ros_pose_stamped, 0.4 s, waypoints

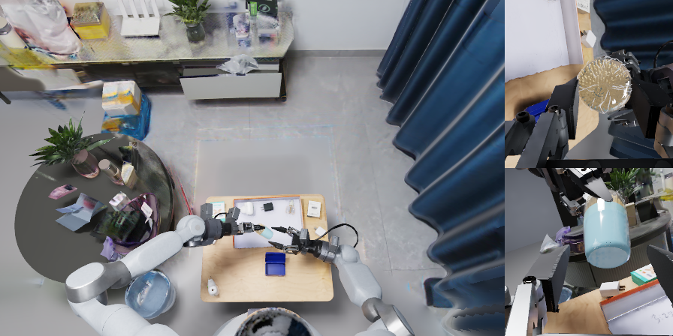R 415 -30 195, 27 96 11, 93 -23 -29, 63. L 435 18 221, 17 -80 -57, -8 -59 81, 40. Camera 64 20 1535, 43 2 -90, 0 -100 -2
right_pose: {position: {x: 0.4152, y: -0.0297, z: 0.1954}, orientation: {x: -0.585, y: -0.320, z: -0.520, w: 0.533}}
right_gripper: {position: 0.0634}
left_pose: {position: {x: 0.4352, y: 0.0178, z: 0.2206}, orientation: {x: 0.886, y: 0.006, z: 0.094, w: 0.454}}
left_gripper: {position: 0.0398}

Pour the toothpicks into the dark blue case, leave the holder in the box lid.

right_pose: {position: {x: 0.4187, y: -0.0157, z: 0.1984}, orientation: {x: -0.583, y: -0.324, z: -0.520, w: 0.533}}
right_gripper: {position: 0.0635}
left_pose: {position: {x: 0.4351, y: 0.0177, z: 0.2205}, orientation: {x: 0.886, y: 0.006, z: 0.094, w: 0.454}}
left_gripper: {position: 0.0000}
